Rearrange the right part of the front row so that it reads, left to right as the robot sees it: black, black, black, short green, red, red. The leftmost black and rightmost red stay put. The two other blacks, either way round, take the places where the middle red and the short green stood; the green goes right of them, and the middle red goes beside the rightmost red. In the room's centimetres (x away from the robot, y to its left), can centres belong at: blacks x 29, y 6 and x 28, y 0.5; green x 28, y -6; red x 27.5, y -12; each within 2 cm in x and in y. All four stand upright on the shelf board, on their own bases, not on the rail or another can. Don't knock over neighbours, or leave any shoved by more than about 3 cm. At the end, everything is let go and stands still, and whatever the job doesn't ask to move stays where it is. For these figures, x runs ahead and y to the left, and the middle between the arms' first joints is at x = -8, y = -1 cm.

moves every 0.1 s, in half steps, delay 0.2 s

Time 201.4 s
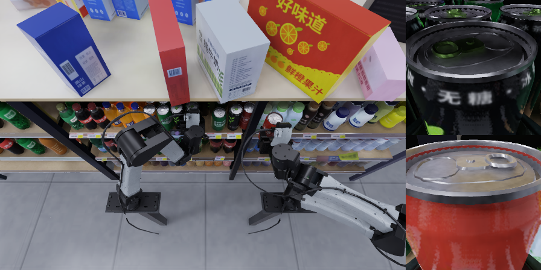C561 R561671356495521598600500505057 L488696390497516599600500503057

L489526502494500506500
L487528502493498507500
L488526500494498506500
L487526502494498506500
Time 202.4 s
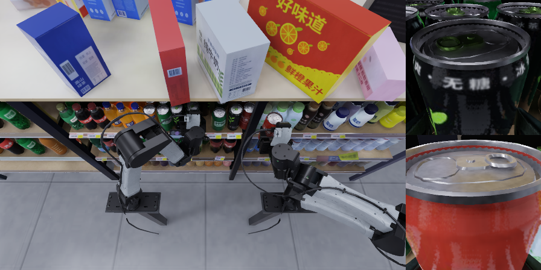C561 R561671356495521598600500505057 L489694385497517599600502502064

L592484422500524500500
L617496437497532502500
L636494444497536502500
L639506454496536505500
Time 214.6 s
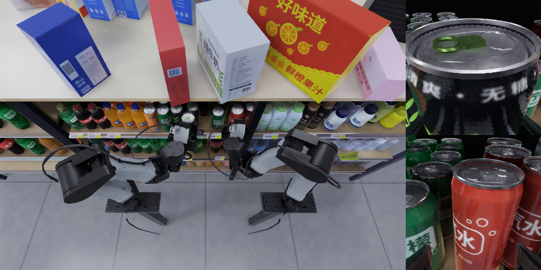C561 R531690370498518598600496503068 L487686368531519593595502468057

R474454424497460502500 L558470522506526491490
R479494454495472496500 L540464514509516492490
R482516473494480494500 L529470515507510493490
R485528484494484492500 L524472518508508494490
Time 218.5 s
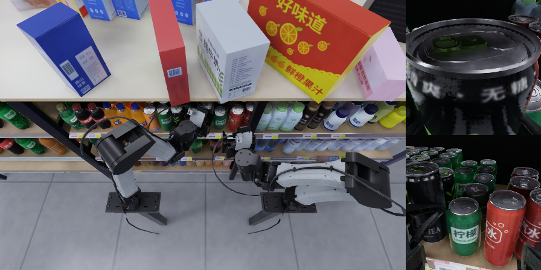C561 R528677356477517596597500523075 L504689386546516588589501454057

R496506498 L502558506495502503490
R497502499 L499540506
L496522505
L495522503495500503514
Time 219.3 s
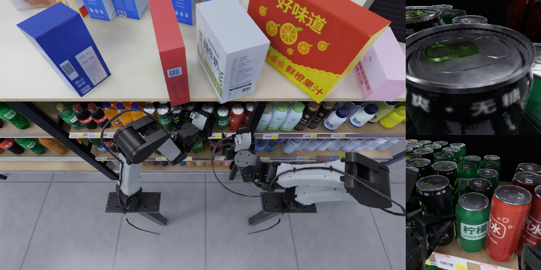C561 R527679356476519595597498525075 L505696387547516587588501452065

L494526502493500504500
L493528500493500504500
L481518482493498504500
L469510460493498504500
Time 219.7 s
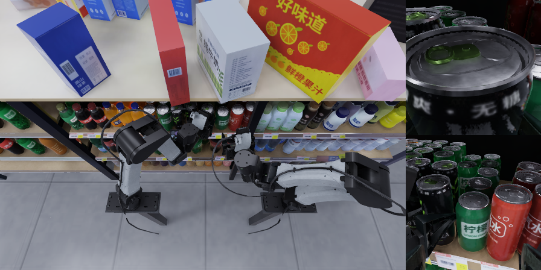C561 R527679356476519595597499525075 L505696387547516587588501452065

L453498428493498504500
L441488407493498504500
L441478395492486506500
L441476393487476509500
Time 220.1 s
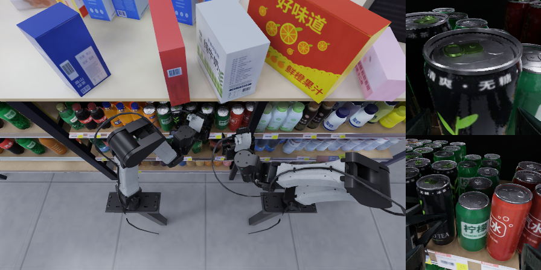C561 R527679356476519595597499525075 L501691379547514587588501452065

L441464395486460507505
L433450405488444503505
L435456430493444500505
L445448457501446490500
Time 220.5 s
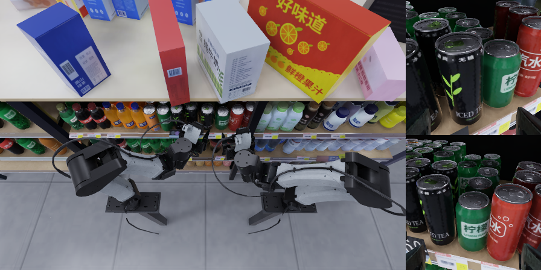C561 R527679356476519595597499525075 L496685360537527589591506460069

L457464483504460488500
L470484494505472489500
L478498500502484496500
L486506497500492500500
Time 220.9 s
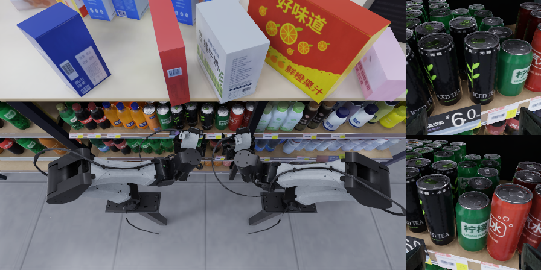C561 R527679356476519595597499525075 L491678355520525595598502479071

L491508497
L492510496
L492510496
L492510496
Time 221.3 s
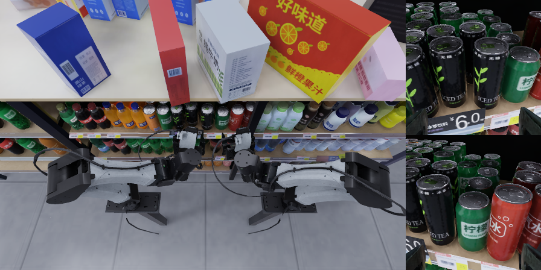C561 R527679356476519595597499525075 L490677355518524595598501481071

L492510496499498506500
L492510496499498506500
L495508496
L495508496
L495508496
L495508496
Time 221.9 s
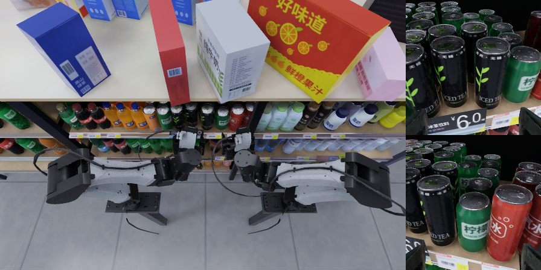C561 R527679356476519595597499525075 L490677356517524595598501482071

L495508496
L497508495
L498506497
L498506497
L497506499
L497506499
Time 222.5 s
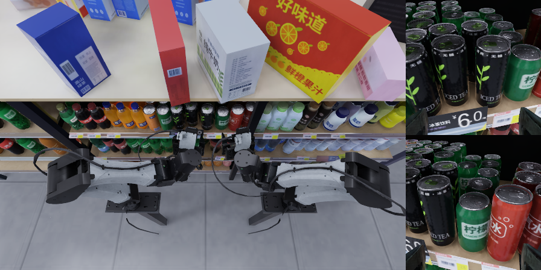C561 R527679356476519595597499525075 L490678355517525595598502482071

L497506499
L499506498
L499506498
L497506499
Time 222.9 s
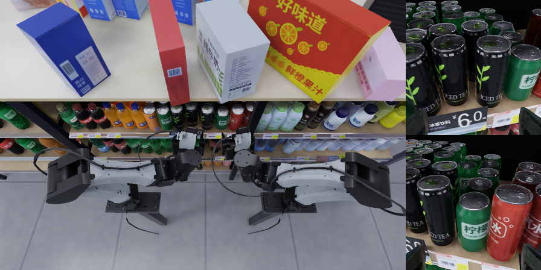C561 R527679356476519595597499525075 L490678355517524595598502482071

L497506499
L499506498
L499506498
L497506499
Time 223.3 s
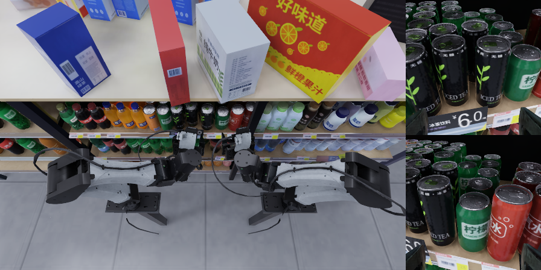C561 R527679356476519595597499525075 L490678355517524595598502482071

L499506498
L499506498
L499506498
L499506498
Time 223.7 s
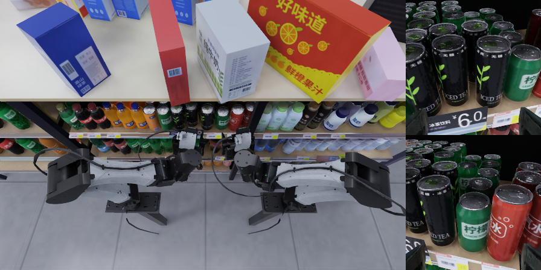C561 R527679356476519595597499525075 L490678355517524595598502482071

L499506498
L499506498
L497506499
done
